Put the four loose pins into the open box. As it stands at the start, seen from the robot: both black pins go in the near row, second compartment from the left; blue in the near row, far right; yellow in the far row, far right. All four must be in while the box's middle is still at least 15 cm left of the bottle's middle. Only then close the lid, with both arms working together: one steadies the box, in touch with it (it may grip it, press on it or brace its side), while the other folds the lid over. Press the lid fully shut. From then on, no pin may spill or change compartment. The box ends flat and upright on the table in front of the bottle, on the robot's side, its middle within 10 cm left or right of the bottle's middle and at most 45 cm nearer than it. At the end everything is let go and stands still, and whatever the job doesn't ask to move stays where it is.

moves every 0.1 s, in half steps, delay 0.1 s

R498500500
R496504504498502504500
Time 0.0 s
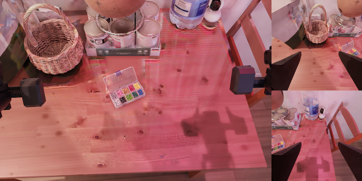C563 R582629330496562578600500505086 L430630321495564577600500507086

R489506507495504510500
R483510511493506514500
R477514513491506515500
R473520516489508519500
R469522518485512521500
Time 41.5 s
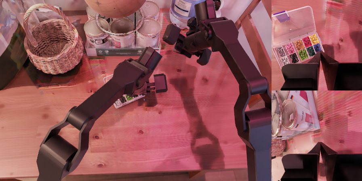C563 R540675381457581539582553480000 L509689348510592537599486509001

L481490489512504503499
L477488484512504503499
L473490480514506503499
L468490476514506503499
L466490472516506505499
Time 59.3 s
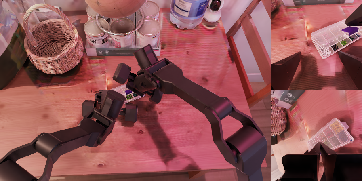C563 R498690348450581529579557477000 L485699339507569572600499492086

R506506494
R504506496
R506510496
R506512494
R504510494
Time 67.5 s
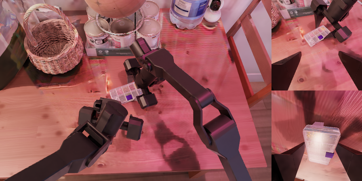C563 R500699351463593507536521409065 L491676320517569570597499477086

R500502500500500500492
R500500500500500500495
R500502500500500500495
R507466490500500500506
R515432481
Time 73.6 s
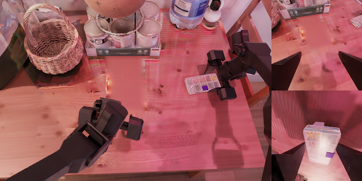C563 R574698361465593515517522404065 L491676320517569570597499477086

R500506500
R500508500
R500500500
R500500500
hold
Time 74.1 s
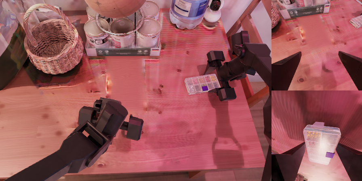C563 R574699361465593515517522404065 L491676320517569570597499477086

hold
R500502500500500500522
R500500500500500500522
R500498500500500500514
R500498496
R500460498
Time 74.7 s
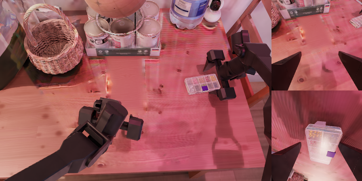C563 R573698361465592515517522404086 L491676320517569570597499477086

R500422500
R501396492
R503392480
R503434486
R502478496
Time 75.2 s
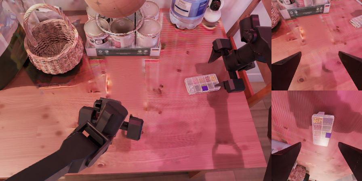C563 R574677359465593515517522404086 L491676320517569570597499477086

hold
hold
hold
hold
hold
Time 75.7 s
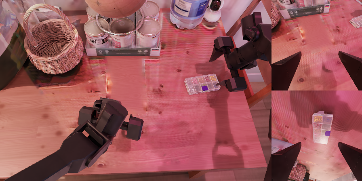C563 R574678359465593515517522404086 L491676320517569570597499477086

hold
hold
hold
hold
hold
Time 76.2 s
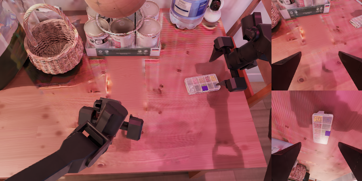C563 R574678359465593515517522404086 L491676320517569570597499477086

hold
hold
hold
hold
hold
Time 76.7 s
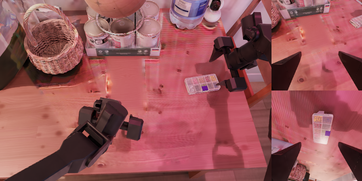C563 R574678359465593515517522404086 L491676320517569570597499477086

done
